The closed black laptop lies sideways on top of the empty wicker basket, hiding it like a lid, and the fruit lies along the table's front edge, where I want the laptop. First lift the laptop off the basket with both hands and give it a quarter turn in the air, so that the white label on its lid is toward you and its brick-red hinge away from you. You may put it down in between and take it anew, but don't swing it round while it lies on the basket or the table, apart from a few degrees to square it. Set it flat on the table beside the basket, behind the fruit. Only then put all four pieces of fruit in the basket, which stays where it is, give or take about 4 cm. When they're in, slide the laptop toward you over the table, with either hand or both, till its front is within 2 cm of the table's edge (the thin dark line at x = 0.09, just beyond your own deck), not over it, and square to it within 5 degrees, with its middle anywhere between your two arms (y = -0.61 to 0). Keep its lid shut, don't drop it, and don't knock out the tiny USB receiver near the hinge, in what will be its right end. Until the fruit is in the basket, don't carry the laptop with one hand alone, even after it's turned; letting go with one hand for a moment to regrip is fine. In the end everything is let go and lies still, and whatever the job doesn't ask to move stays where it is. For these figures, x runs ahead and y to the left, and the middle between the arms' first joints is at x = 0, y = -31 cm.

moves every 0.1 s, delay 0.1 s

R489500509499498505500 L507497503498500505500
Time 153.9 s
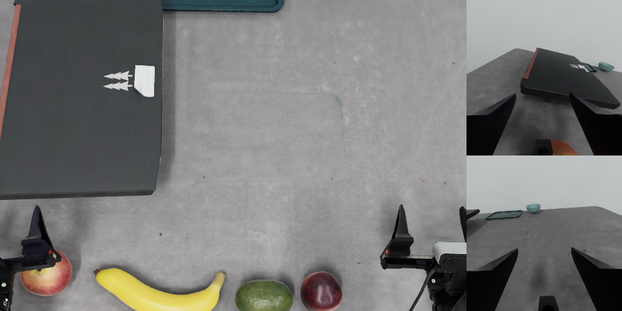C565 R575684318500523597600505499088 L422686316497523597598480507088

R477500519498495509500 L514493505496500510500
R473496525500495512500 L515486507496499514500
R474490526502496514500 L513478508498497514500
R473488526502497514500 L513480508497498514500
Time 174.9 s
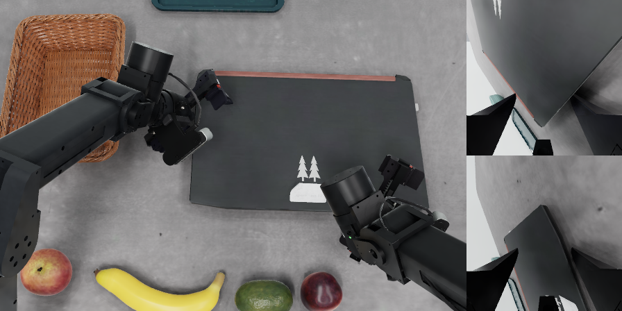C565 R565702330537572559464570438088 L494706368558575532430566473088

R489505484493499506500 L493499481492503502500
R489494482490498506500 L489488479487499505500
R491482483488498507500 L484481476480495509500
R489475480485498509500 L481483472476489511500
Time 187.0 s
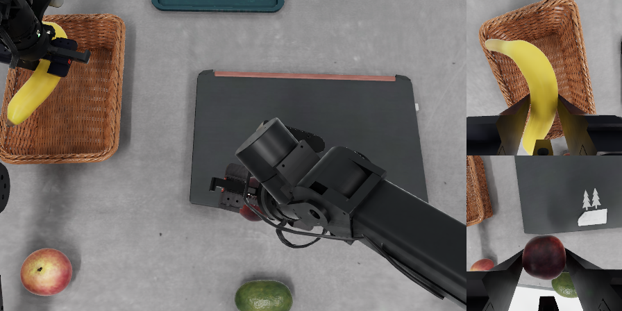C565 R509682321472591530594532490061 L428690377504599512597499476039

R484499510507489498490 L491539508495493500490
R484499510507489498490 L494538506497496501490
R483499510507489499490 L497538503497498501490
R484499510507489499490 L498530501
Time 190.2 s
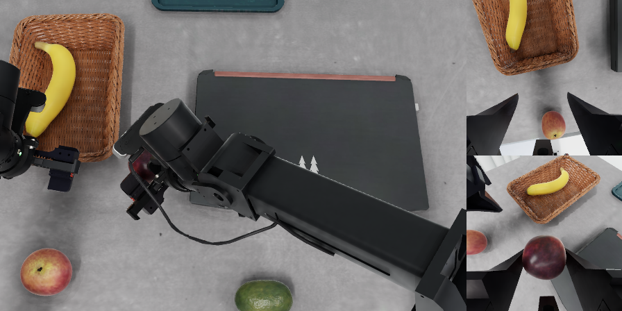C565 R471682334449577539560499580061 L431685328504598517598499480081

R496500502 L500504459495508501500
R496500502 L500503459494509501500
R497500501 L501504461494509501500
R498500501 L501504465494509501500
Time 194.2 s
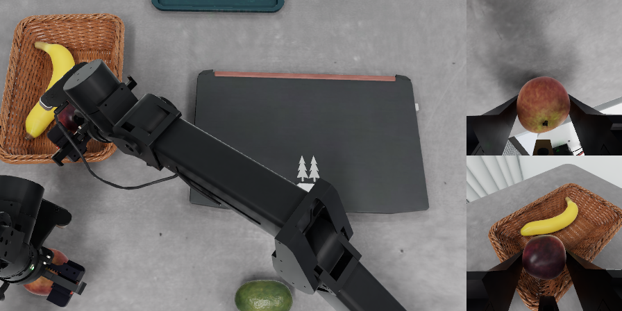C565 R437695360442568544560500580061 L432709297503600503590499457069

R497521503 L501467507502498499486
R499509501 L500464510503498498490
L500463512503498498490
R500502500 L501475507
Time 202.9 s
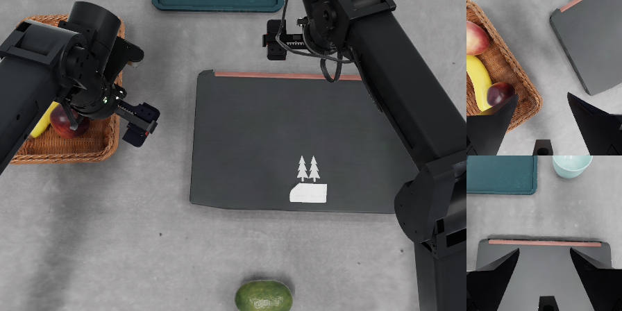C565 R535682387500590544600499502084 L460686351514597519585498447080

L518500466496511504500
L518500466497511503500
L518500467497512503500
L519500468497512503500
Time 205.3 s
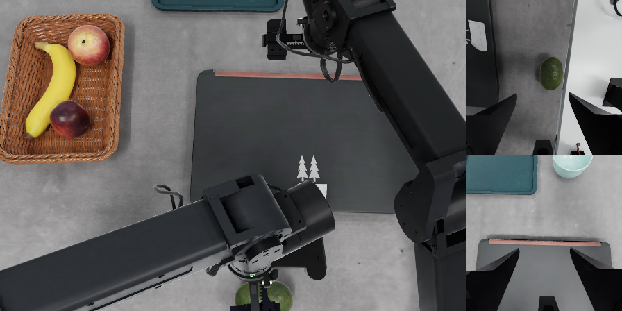C565 R535682387500590544600499502084 L510687292506600499503499400085

L505501494500505501500
L504501495500505501500
L505501495500505501500
L505501495500504501500
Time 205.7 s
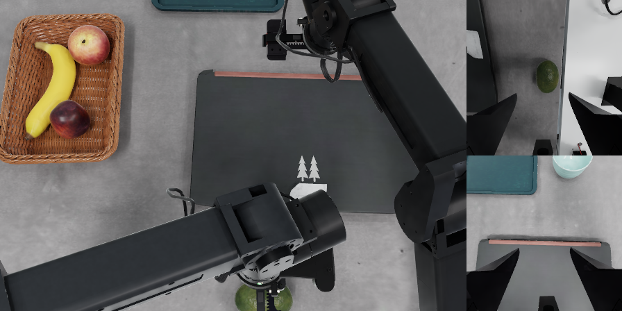C565 R535682387500590544600499502084 L512688291505600499499499400085

L504501495500504501500
L502500497500503501500
hold
hold
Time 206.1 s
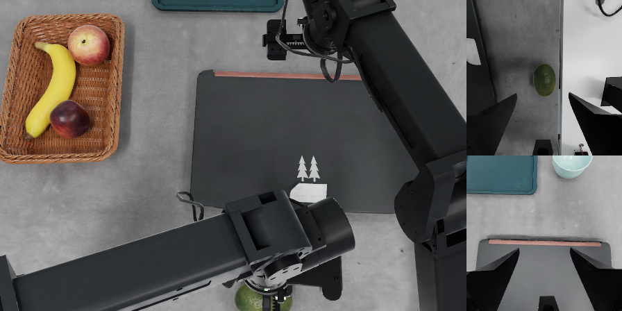C565 R535682387500590544600499502084 L514688289506600499495499400085

hold
hold
hold
hold
hold
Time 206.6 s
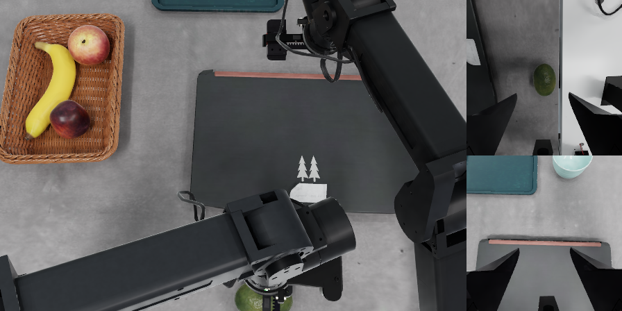C565 R535682387500590544600499502084 L514688289505600498495499400085

hold
L501514499
L501528498
L502537498500501500495
L504537499501501499495
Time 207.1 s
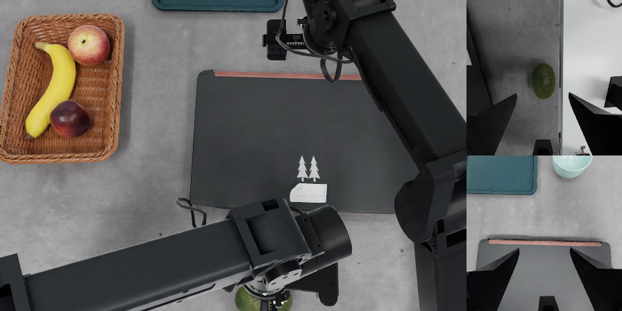C565 R535682387500590544600499502084 L513696288503600498494498400083

L504535500
L504532501
L503526501500500499495
L502521501500500499495
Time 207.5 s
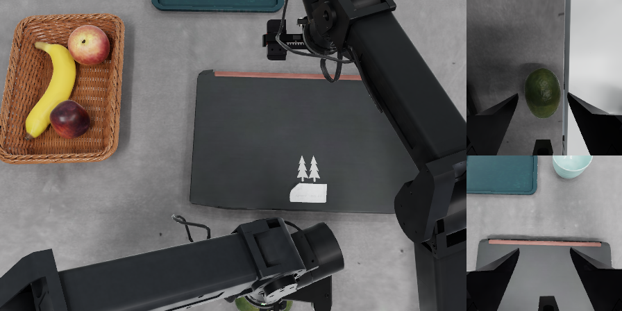C565 R535682387500590544600499502084 L514707288503600498493499400079

L501512501500500499482
L501505501500500499485
L501501501500500499475
L500501501500500500483
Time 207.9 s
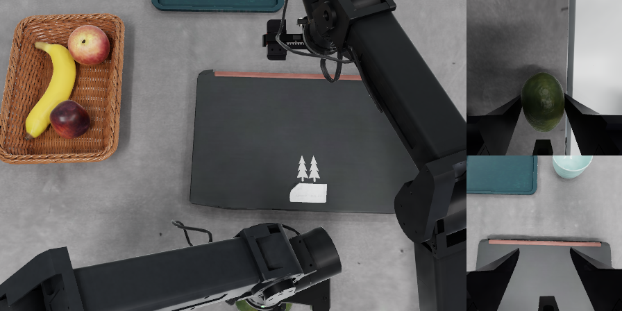C565 R535682387500590544600499502084 L514711288504600499493499400059

L499496501500499500486
L499491501500499500487
L497469504500495498487
L495449508500492496490
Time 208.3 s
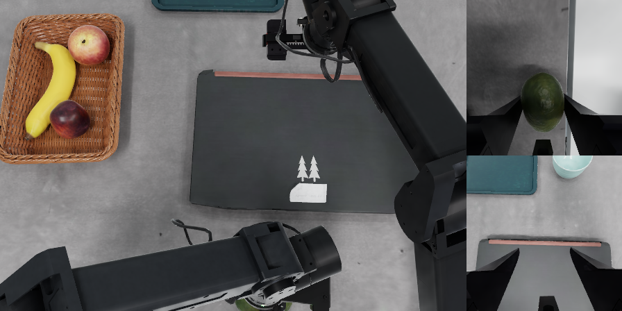C565 R535682387500590544600499502084 L514709288504600499493499400058

L488444516500486493490
L481452521499482493490
L478464524499481493490
L479470525500481492490
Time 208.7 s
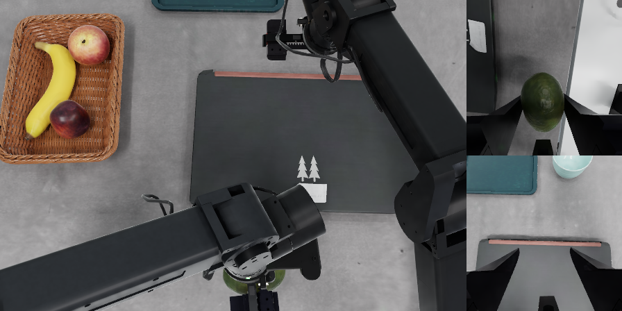C565 R535682387500590544600499502084 L508689297513599502514500401058

L488483514499488494490
L496494504499494498490
L501500497
L501500498
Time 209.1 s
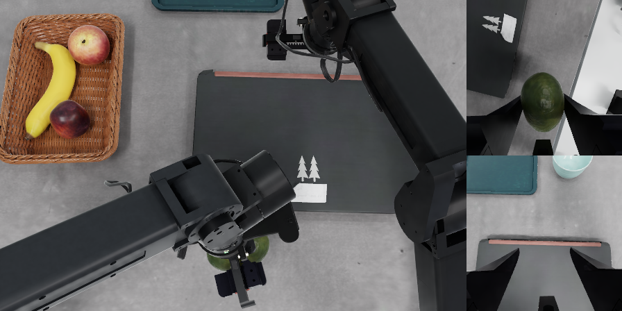C565 R535682387500590544600499502084 L505685301517598504524500403058

hold
hold
hold
hold
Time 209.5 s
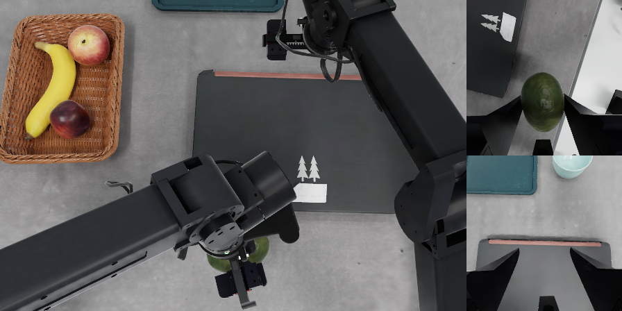C565 R535682387500590544600499502084 L505685300517598504524499403058

L492499511500497499490
L482499522500493499490
L476500531500490500490
L476500531501490500490
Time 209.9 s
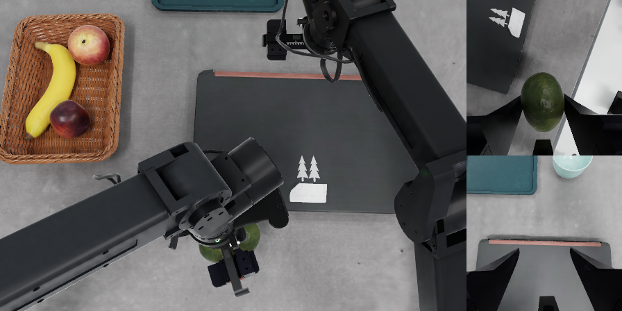C565 R535682387500590544600499502084 L499685307517598505533499405058

L476500530500491500490
L476500530500491500490
L476500530500490500490
L477501529500490500490
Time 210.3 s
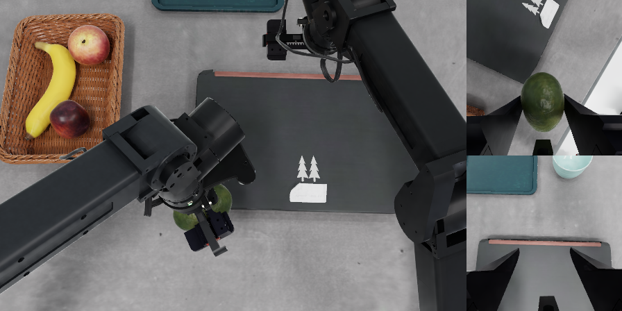C565 R535682387500590544600499502084 L490685318516598507545499411058

L477501530500490500490
L477501530500490501490
L477500530500489501490
L476501529500489501490
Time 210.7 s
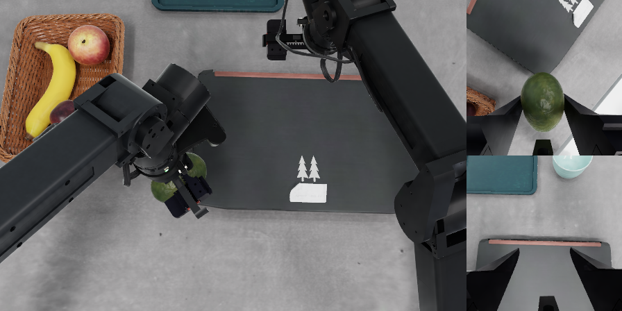C565 R535682387500590544600499502084 L482685328515598509556499417058

L475501530500488501490
L475502530500487501490
L475502530500487501490
L475502530500487501490
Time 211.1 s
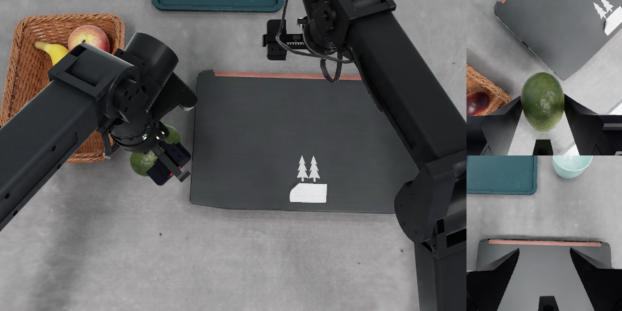C565 R535682387500590544600499502084 L473685339513599511568499427058

L474502530500486501490
L474502530500486502490
L474503530499485502490
L474504530499485502490
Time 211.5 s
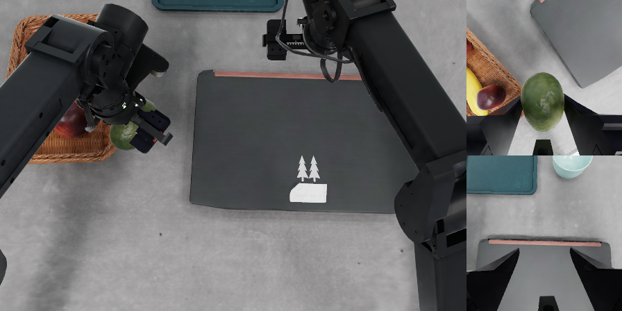C565 R535682387500590544600499502084 L463686351511599513582499442058

L473504529499484501490
L474504529499484501490
L474505529499483502490
L474506528498483502490
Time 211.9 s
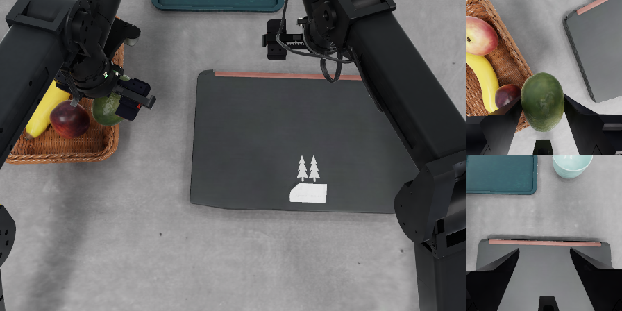C565 R535682387500590544600499502084 L454687363509599514591498460058

L473506528498482502490
L473506528498482502490
L474511526498482502490
L475516524497482502490
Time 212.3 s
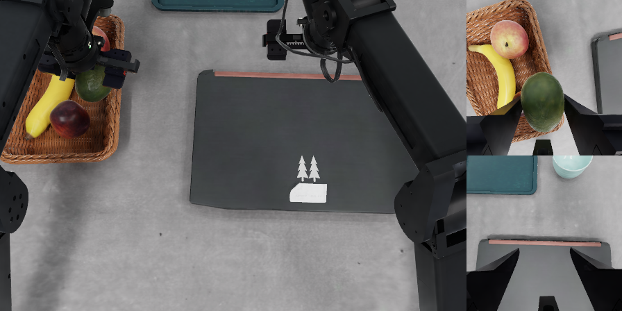C565 R535682387500590544600499502084 L445689374505599514598498481058

L478524519497483502490
L481531514496485502490
L489532508497491501490
L493532503498496501490
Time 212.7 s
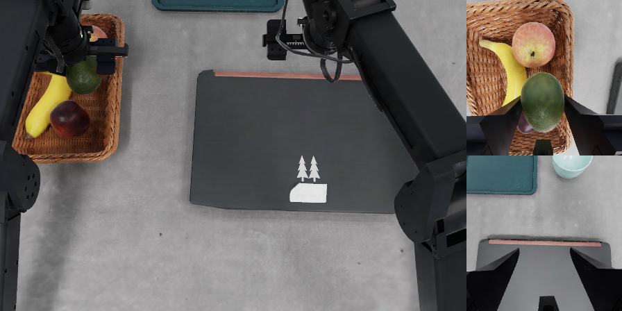C565 R535682387500590544600499502084 L439699380502599510600498498058

R501510511 L497523502
R503519522 L498512505
R504529527499501500500 L498503504501499501514
R505532525498501500500 L498501502500499501506
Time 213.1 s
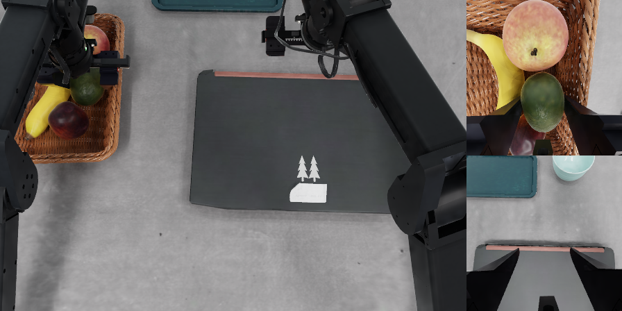C565 R535685392500589545600499501084 L439706380502600509600498499059

R502533519497500501500 L497500500500500501510
R502536513496500501500 L497502499
R501532506496500501500 L497487497501500501500
R500525502497500501500 L497472494502500501500
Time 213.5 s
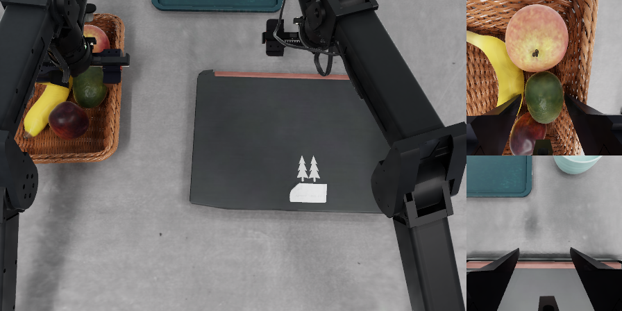C565 R536699399501591541600499500084 L439704380502600510600498500070

R499519502498499501500 L496462492503500501500
R499520501497500501500 L496462487506501501500
R500522499496500500500 L496466482507502501500
R500521498496500500500 L496466483509503501500
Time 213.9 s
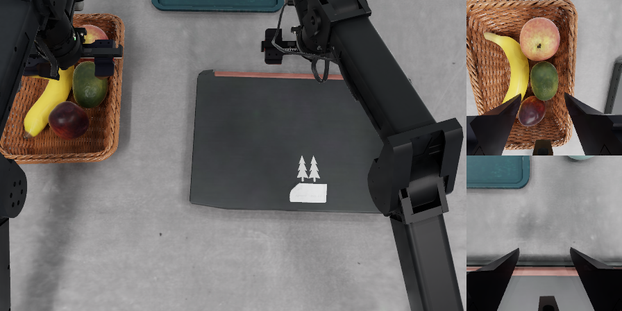C565 R536706399501592539600499500084 L438690374503599515600497499070

R500513499 L497478492507502501500
R500510499 L497483488508504501511
R500510499498500501500 L496486483509506501511
R500509498 L497480483511507501506
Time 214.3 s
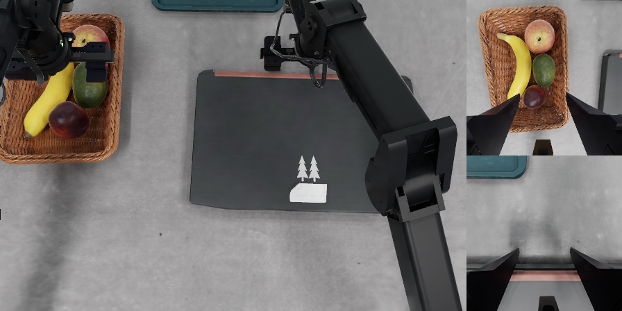C565 R536710399501593537600499500084 L438682368504597524600498494080

R500508499 L498482490510506501500
R501507499 L498489491508505501507
R500503500 L498493492506505500507
L498493493506504500505
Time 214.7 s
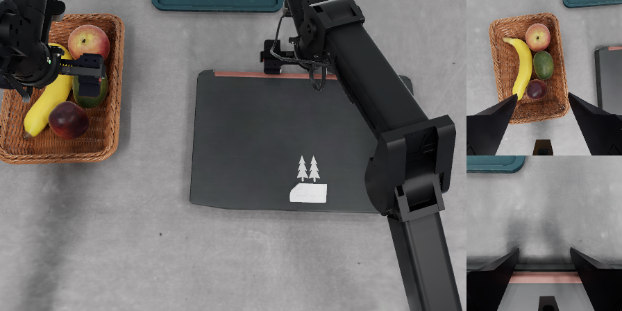C565 R536711398501593536600499500084 L437677363505594533599499488086

L498495495505503500500
L498496496505503500500
L498496497504503500500
L498495496504503500500
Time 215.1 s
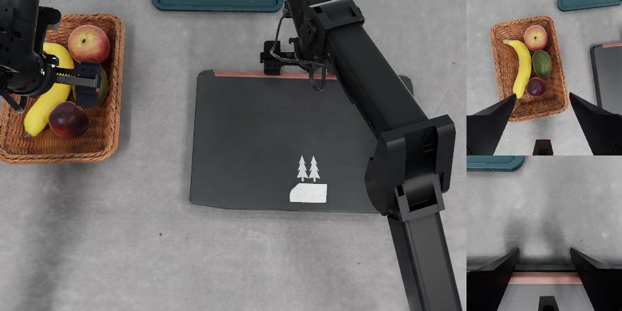C565 R536712398501594535600499500084 L437675360507592538599499485087

L498495496504502500500
L498496498503501500500
L499498501
L499500502
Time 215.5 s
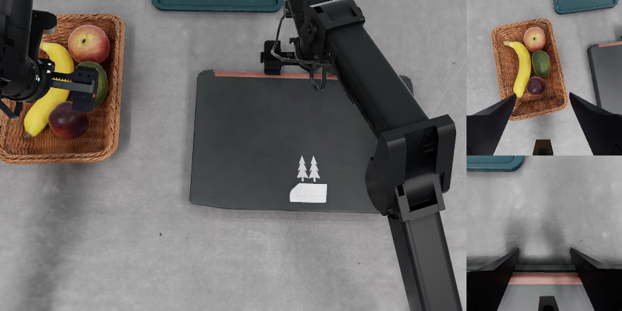C565 R536712398501594535600499500084 L437674359508591540599499483087

L499500501
hold
L498500501
L498499502
L499500501
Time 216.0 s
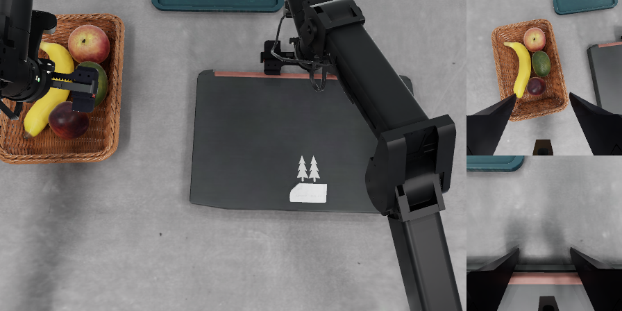C565 R536712398501594535600499500084 L437674359508591540599499483087

hold
hold
R500502493496500500500 L504500488500505501500
R500505486492500500500 L509500477500510501500
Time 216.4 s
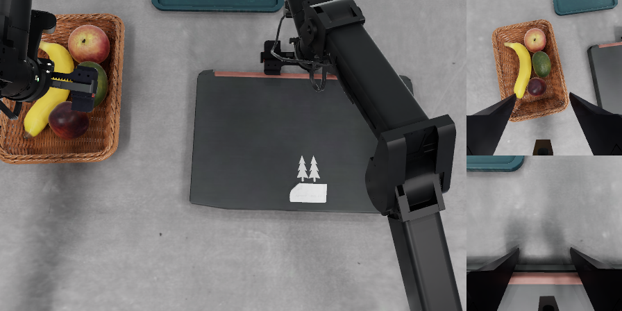C565 R536711398500594535600500500084 L437674358508591540598499482087

R499508481490499500500 L513500470500513500500
R500512478489498500500 L514501470500514500500
R499511479489497500500 L514501470499514500500
R499513473487496500500 L514501470500514500500
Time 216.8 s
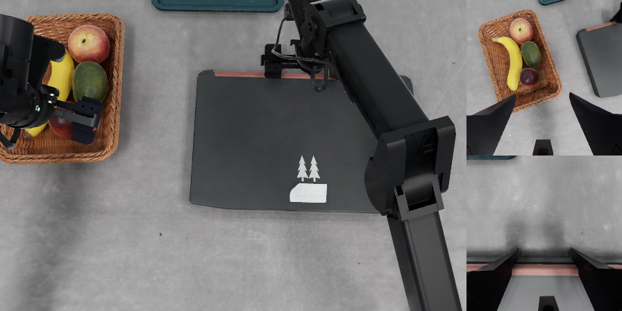C565 R536712395500596529600500500084 L441674348513591539595500468087

R499515466484496499500 L514501469499514499500
R500516459481496498500 L514501469499514499500
R499517448476496498500 L514502468499514500500
R499518440473496498500 L514502467499514500500
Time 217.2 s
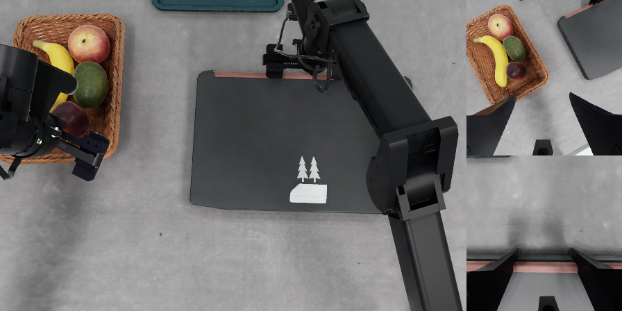C565 R537711393498596526600502500084 L447674335520591536587500450087

R499519432470496498500 L514502467498514500500
R498520428469496498500 L513501468498514500500
R497520425471496498500 L513502467498514500500
R497520423474496498500 L513502467499513500500
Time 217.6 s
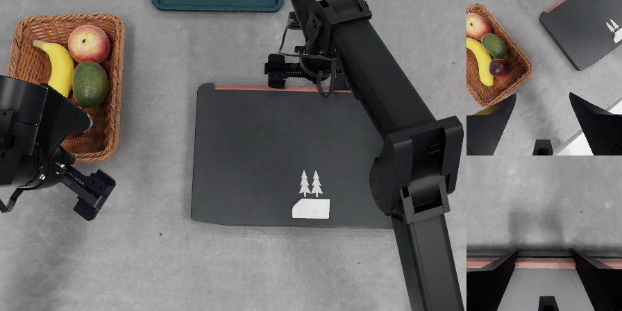C565 R537710385499599517600501500084 L451675325524592532578501438087

R496519423477496499500 L514502466499513499500
R496518427480497499500 L513501467499513499500
R496516431483497499500 L513501467498514500500
R497514433484497499500 L513502466498514500500
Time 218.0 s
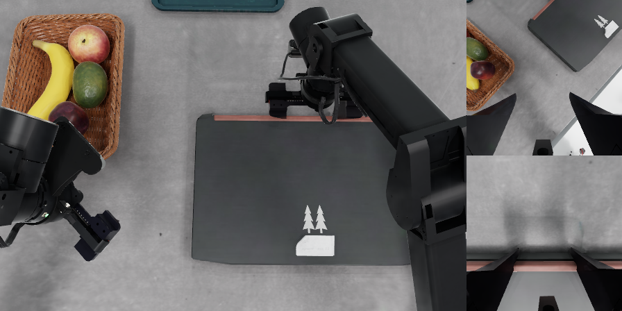C565 R537712371499600508600501501084 L456675314529592528567501426087

R500500500500500500500 L500500500500500500500
R500500500 L500500500500500500500
R501505502
R502502492 L503499493
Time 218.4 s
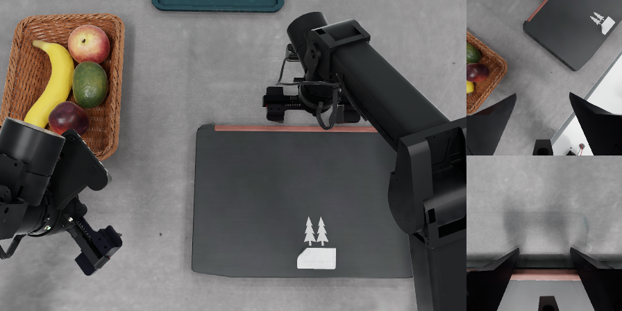C565 R536712369498600509600502501084 L458675311530592526563501422087

R501502497 L500500497
R501502497 L500501498
R501502497 L500501498
R500503490497498498500 L503501491499503500500
R499504483494496496500 L506501484499506500500
R499505477493497497500 L507501480498507500500
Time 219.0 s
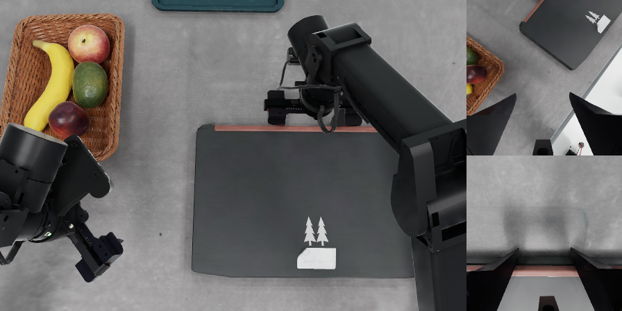C565 R537712367499600508600501501084 L459675308531592525560501420087

R500505473493498498500 L507501480498507500500
R500506464491498499500 L507502480498508500500
R500506455487497498500 L507501480499508499500
R500507446484496498500 L507501480499508499500
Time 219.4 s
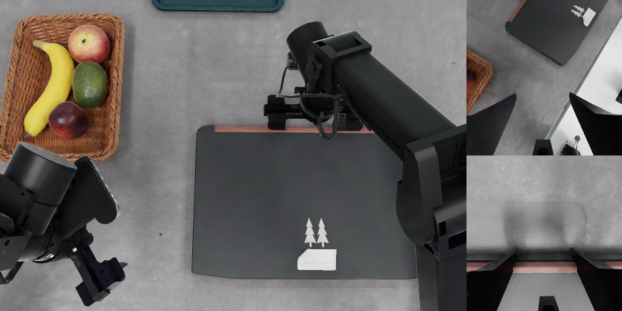C565 R537711365500599512600500501084 L462675301533592521551501414087

R499508442483497499500 L507501481499507500500
R499510448484497499500 L505501487499504500500
R499510450484497499500 L503500489499503500500
R499510453485497499500 L503500489499503500500
